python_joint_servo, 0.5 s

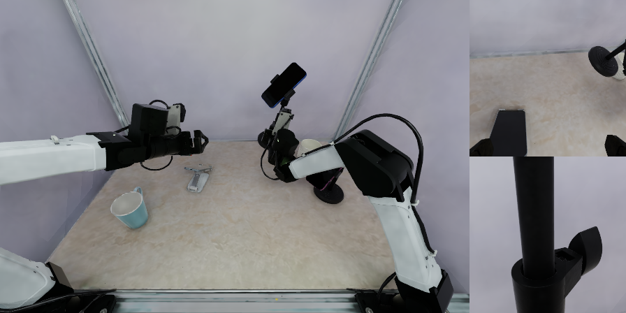R joints 34 132 80 65 42 -1, 554 -168 219, 97 -15 17, -13 -98 -14, 16. L joints -36 87 64 -4 -8 -22, 397 140 245, 79 -41 -45, -31 -91 28, 92. Camera -84 1 575, 77 0 -64, 0 -100 0
right.servo_j([0.593, 2.296, 1.403, 1.127, 0.726, -0.011])
right.gripper.move(0.016)
left.servo_j([-0.629, 1.518, 1.124, -0.068, -0.148, -0.385])
left.gripper.move(0.092)

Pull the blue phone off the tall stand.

right.servo_j([0.698, 2.353, 1.579, 1.032, 0.699, -0.019])
right.gripper.move(0.000)
left.servo_j([-0.626, 1.571, 1.237, -0.111, -0.123, -0.282])
